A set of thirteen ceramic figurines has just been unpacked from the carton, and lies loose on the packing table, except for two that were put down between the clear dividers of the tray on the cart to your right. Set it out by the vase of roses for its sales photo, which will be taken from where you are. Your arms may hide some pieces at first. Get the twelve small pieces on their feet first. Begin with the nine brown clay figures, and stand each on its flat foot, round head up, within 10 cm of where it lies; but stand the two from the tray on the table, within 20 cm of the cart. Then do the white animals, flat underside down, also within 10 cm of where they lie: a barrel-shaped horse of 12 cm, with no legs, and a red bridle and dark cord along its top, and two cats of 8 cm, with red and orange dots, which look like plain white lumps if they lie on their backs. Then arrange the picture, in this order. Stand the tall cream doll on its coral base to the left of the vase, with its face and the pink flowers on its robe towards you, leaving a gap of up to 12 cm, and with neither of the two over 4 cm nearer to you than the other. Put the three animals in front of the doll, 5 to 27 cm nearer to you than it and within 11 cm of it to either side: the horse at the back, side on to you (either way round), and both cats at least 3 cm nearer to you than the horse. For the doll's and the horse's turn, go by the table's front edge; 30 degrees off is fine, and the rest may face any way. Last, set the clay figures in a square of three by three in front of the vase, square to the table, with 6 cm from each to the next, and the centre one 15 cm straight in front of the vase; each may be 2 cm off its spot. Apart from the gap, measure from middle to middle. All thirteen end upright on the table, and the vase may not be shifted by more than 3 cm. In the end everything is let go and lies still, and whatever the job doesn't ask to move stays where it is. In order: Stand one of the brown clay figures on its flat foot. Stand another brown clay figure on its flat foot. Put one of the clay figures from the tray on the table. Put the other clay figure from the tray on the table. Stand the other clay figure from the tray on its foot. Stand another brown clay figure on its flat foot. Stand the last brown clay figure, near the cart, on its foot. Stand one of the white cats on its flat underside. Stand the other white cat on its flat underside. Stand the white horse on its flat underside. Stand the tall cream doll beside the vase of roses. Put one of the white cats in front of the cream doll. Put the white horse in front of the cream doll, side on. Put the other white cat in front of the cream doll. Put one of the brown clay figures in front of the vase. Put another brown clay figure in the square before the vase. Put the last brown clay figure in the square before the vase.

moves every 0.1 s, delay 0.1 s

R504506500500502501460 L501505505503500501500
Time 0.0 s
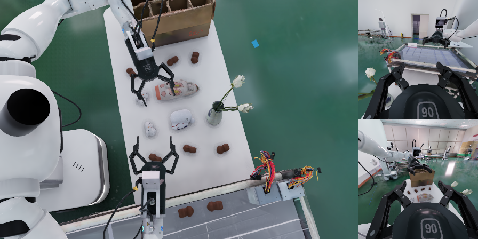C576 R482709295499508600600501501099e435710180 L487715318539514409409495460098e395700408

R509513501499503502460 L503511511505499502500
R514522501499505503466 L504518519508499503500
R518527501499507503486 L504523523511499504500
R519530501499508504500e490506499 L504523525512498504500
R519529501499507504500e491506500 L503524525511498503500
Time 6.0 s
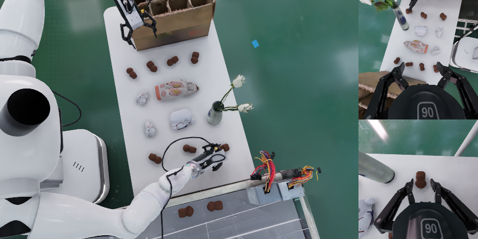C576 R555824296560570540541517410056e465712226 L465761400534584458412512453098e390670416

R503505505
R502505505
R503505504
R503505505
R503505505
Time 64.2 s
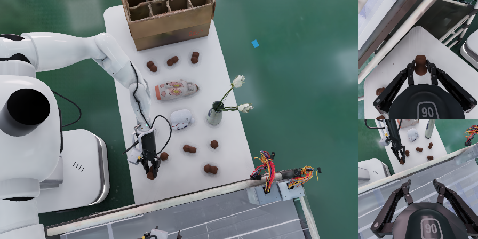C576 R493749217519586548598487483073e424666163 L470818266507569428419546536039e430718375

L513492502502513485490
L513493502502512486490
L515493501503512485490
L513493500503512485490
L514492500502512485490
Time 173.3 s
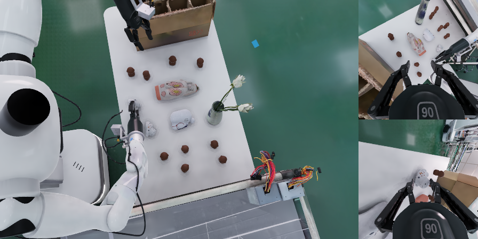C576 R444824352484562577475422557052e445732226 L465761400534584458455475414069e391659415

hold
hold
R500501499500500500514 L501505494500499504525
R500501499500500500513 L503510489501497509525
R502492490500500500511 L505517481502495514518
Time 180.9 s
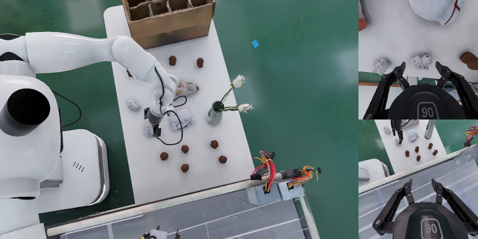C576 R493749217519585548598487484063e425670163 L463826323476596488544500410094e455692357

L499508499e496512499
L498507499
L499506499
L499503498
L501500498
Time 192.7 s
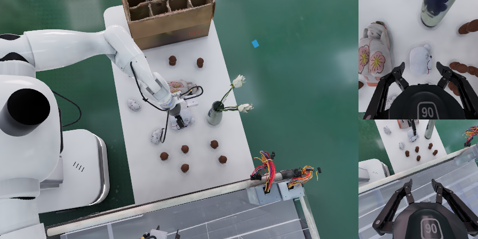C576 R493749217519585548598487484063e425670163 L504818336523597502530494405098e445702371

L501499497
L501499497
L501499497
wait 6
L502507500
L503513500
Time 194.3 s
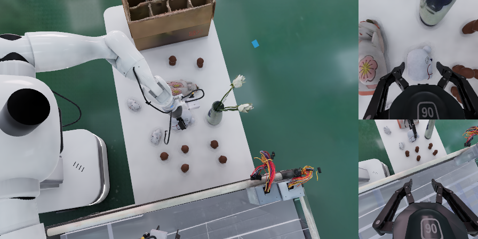C576 R493749217519585548598487484063e425670163 L506825335524597501529494405098e445706368

L501508501
L501508501
L501508501
L501507501
L500504501
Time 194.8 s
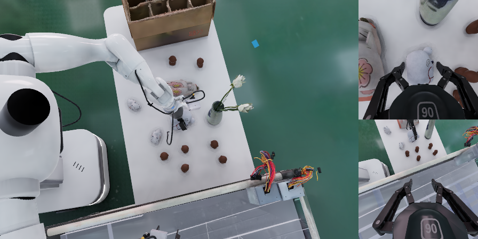C576 R493749217519585548598487484063e425670163 L507829335524597501529494405098e445707366

L499502501
hold
hold
hold
L500500501501501500460
L500500501501501500460
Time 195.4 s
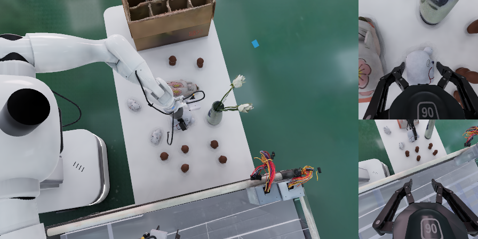C576 R493749217519585548598487484063e425670163 L507829335524597501529494404088e445708365

L499500500500500500460
L499500501500500500460
L500500501500500500460
L500500501500500500460
L500496500
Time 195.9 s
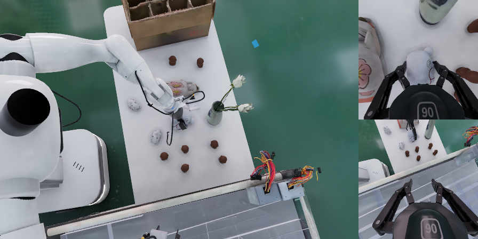C576 R493749217519585548598487484063e425670163 L507829335524597501528494404086e445707366

L500492500
L502486500
L502482499
L502488499
L502495499
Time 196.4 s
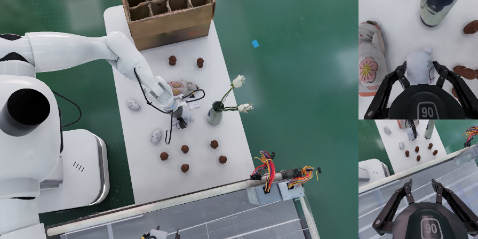C576 R493749217519585548598487484063e425670163 L506824336524597502529495404086e445705368

hold
hold
L501499499
L501499499
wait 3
L501498500498497499490
L500497501495494498490
L500504502498494499490
L499510501501496501490
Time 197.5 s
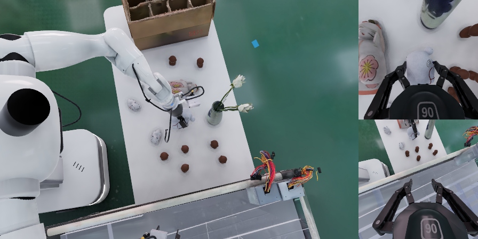C576 R493749217519585548598487484063e425670163 L507824337525597500535491407086e444706369

L499511497502497501490
L498510499502497501490
L498508500
L499508500
L499509500
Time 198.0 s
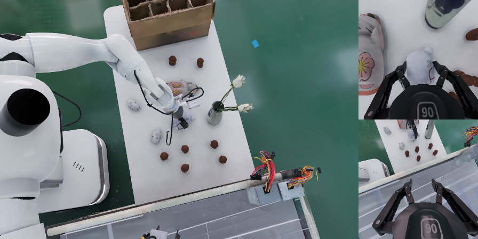C576 R493749217519585548598487484063e425670163 L507827336524597503539493408086e445707365

L498508499
L499505499
L499503499
L499502499
L499502500
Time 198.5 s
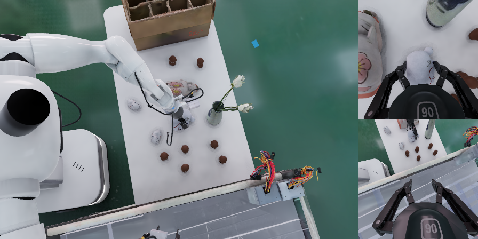C576 R493749217519585548598487484063e426670163 L507829336524597503539493408086e445708365

L499502500
L499502500
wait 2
R503503506500502502535 L499501500501500501514
R505506513500503504535 L499501500501500501511
R507511522499503506524 L495488499500500501509
R508514528499504507507 L492474500
R508514530500504506500 L493467505499505500500
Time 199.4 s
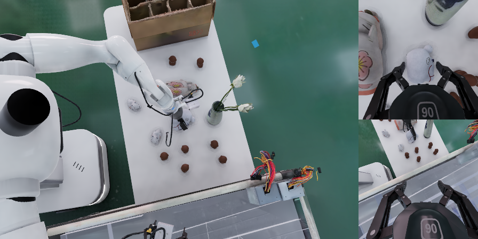C576 R495752225516587547597495477098e430670165 L505825335523597503539494408096e445706367

R508514528500504506500 L492466509497511500500
R505510519500503504500 L495477510498508500500
R504509517500502503500 L495481516498507500500
R504510518500503504500 L492478520497512501500
R505510520500503504500e514495507 L495476527497511500500
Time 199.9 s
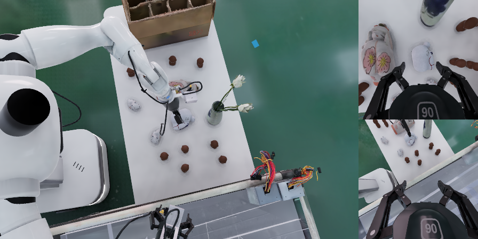C576 R498757235512588547595503469098e439670169 L501812342522597495519491402096e441698381

R505510521500503503500e513495507 L494477524497509500500
R506508522500504503500 L491477525498509500500
R505509522500503503500 L492477525498508500500
R505514524500504504500 L491478525498507500500
R506516528501505505500 L491478525498507500500
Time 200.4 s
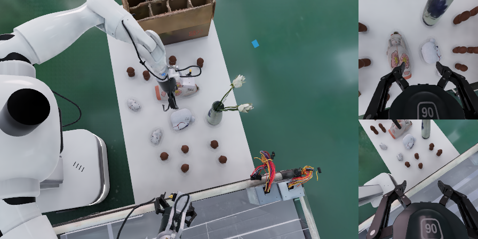C576 R501763246510588546592510461098e446669174 L497801354521597488501487401096e432690395

R505517531501505505500 L490478527498507500500e480490519
R505517530500506504500 L489478526498506499500e479491518
R504517530500505504500 L488478526497506499500
R504518530501505504500 L487478525497506499500
R504519530501506504500 L488477525497505499500
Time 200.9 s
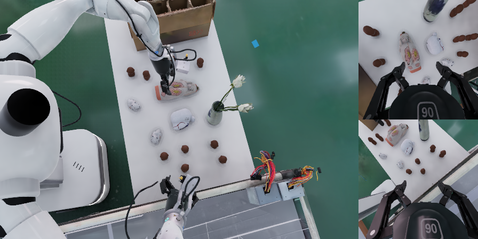C576 R504771261508588546585518451098e454672181 L491790368520596481487484402096e422684404

R503519529500506504500 L486478525497505499500
R502518530501505504500 L487478524497505498500
R502519531501505504500 L486478524497505497500
R502520529501507503500 L485478523496504497500
R502519530501506503500 L484479524496504496500
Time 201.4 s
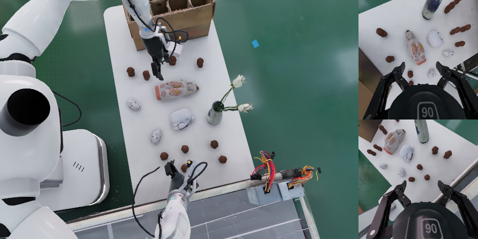C576 R506780275508588547577525441098e462676189 L483780380522594474474480405096e410679411

R500519530501505503500 L483479523496504495500
R501519530501506503500 L482479523495504495500
R500520530501506502500 L481480522495504495500
R500520530502507502500 L481480521495504495500
R498520530502506502500 L481480520495504494500
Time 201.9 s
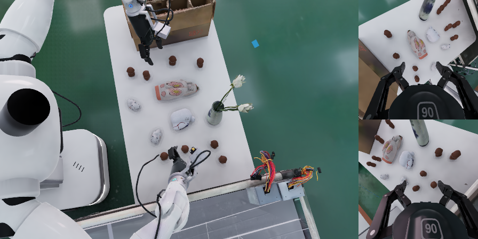C576 R507790289510587548567530432098e467682198 L473770392527590465462477410096e397675415

R497520530502506502500 L481479520495503493500e479489504
R497519531502506502500 L482481518495503494500e483490503
R497519530502506502500 L483483516496502495500
R496519530502507502500e502522518 L491490507497501497500
R496520530503507501500e501523518 L498496502
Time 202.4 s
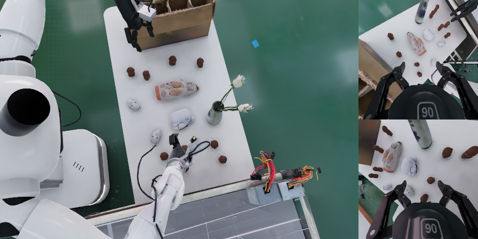C576 R507799304513586550555535424098e470689207 L465762400534584458455475414096e390672416

R494520531503506501500 L503498498
R494519530503506501500 L502498498
R495518531503507500500 L502498498
R494519528503506500500 L502498498
R493511520 L501499499
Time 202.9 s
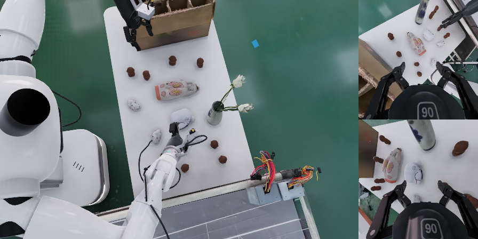C576 R505809318519583552543541420098e469699215 L465762400534584458455475414096e390671416

R496509517502503500500 L501499499
R499509517502506501500e492521510 Le499493500
R495511517502504501500 Le499493500
R496509512502503500500 L499501502
R498507509501503500500
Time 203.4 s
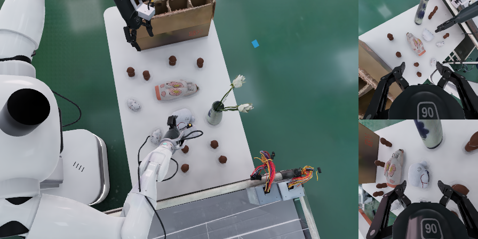C576 R503813325522582554537544418098e466708220 L465761400534584457454475415096e390670416

R498504509
R498504509501501500500
R499505507501502500500
R499505506501502500500
R499504507501502500500
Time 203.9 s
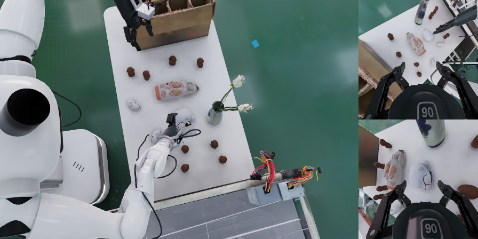C576 R502815329523581554534545418098e464712222 L465761400534584457455475414096e390670416

R499503505
R499502503
hold
hold
hold
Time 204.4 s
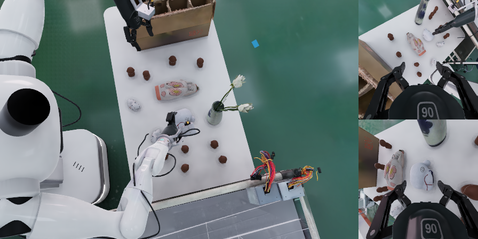C576 R502816330524581554533546417098e463714224 L465761400534584457455475415096e390670416

hold
R503505505
R505510510500501500500
R503513512
R501512512
R501511509
R500509508
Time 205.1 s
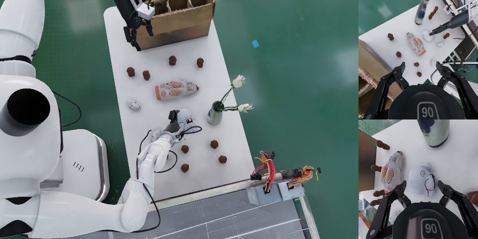C576 R505822334525580554533545417098e463715230 L465761400534584457455475415096e390670416

R500507506
R500506506
R500506505
R500506505
R500506505
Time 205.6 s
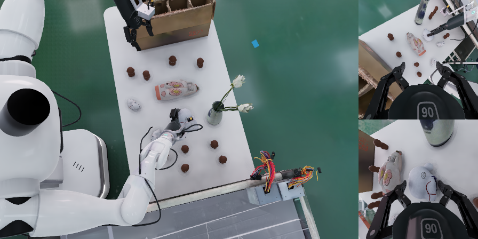C576 R506825336525581554533545417098e462716233 L465761400534584457455475415096e390670416

R499504503
R498502502
hold
hold
hold
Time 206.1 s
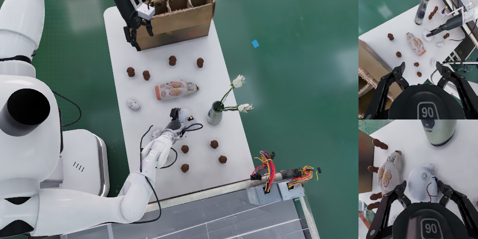C576 R506826337525580554533546417098e462717235 L465761400534584457455475415096e390670416

hold
R499500500500500500460
R500500500500500500460
R500500500500500500460
R500500500500500500460
R500500500500501500460
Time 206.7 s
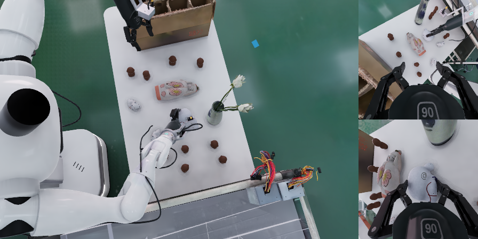C576 R506826337524581554533546417089e462717235 L465761400534584457455475415096e390670416

R500496500
R499492500
R502486500
R504481500
R504487500
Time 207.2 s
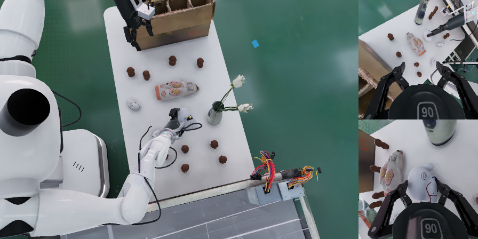C576 R505822337524581554532546417089e463716234 L465761400534584457455475415096e390670416

R504494500
R502499499
R502498500
R502498500
R501499501
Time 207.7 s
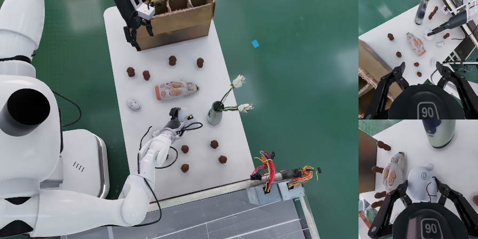C576 R505821337525581554532545417089e463715233 L465761400534584457455475415096e390670416

hold
hold
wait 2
R500497500500495498490
R500495499500491496490
R504493493500489493490
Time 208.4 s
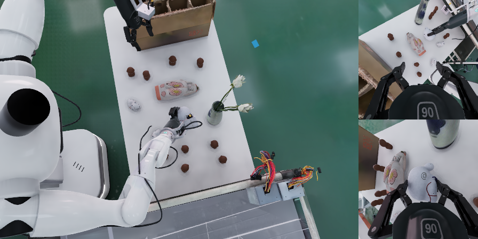C576 R505819338523580556539545420089e464713231 L465761400534584457455475415096e390670416

R506493489500486491490
R505493488500485490490
R507493488500487489490
R506494488500487488490
R503494490500486487490
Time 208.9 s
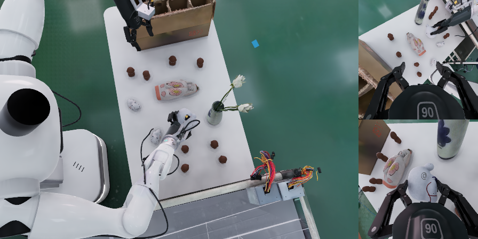C576 R507816334523575562568533434089e466709224 L465761400534584457455475415096e390670416

R505495490501488486490e494503481
R504496491501488486490e492506482
R502500491500489486490
R503500493500490486490
R501500496500488484490
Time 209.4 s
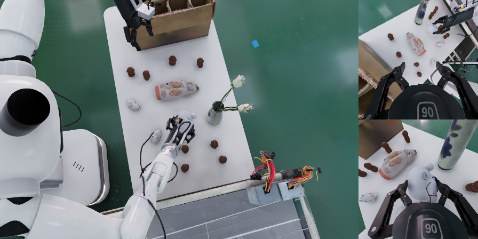C576 R509814330527568568587513452089e463711217 L465761400534584457455475415096e390670416

R502500497500489484490
R503502497499490484490
R502502498499490484490
R501502499499490484490
R501502500498490484490
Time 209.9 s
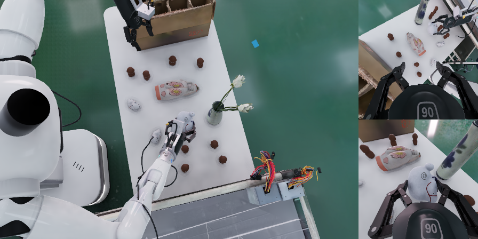C576 R510813330532560574594485471089e459716214 L465761400534584457455475415096e390670416

R500502501497491484490
R500500502497492483490
R498502502496492484490
R497505501495492484490
R498503503494492483490
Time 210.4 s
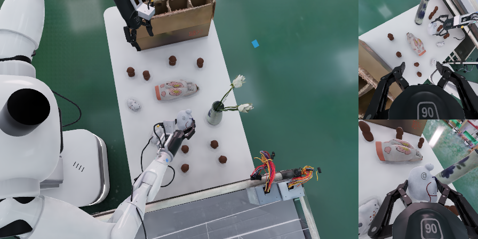C576 R510813332538554576588455488089e450724213 L465761400534584457455475415096e390670416

R496502506494492484490
R495502508494493485490
R496501509493493484490
R495502510492493485490
R494503510492493485490
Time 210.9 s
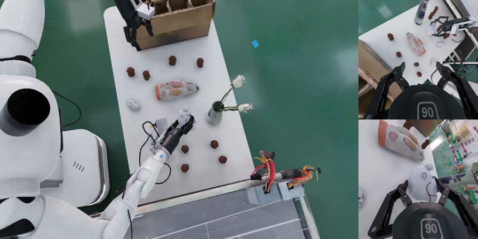C576 R510814335543551574571430507089e441732216 L465761400534584457455475415096e390670416

R496503510491493485490
R495505509490494486490
R497507507492496490490
R496510505495497495490
R498510502497498497490
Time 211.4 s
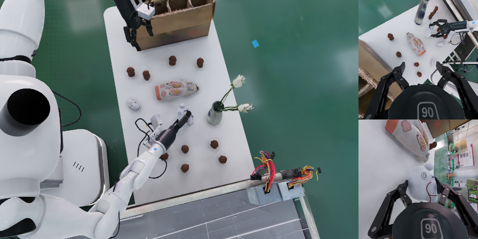C576 R509817338548552571554419523089e433738221 L465761400534584457455475415096e390670416

R499509501497499497490e491505508
R498506502498499498490e491505507
R497507502
R499508501
R499507501
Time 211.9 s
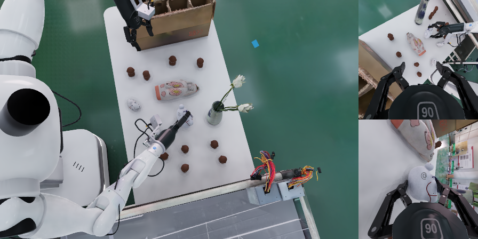C576 R509821338548553570551418527089e431739223 L465761400534584457455475415096e390670416

R499502502
hold
hold
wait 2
R499502501
R499503501
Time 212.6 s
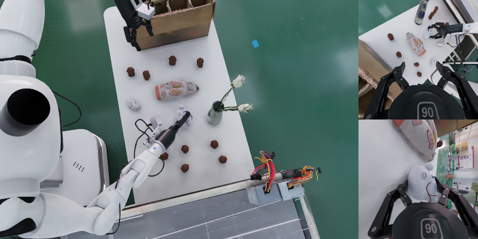C576 R508821338548553570551418526089e432739224 L465761400534584457455475415096e390670416

R500504500
R500504500
R500505499
R499507498
R499508497
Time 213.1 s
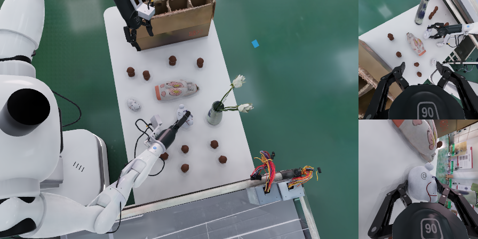C576 R509822339548552571550417526089e432739225 L465761400534584457455475415096e390670416

R500500500500500500490
R500500500
hold
hold
hold
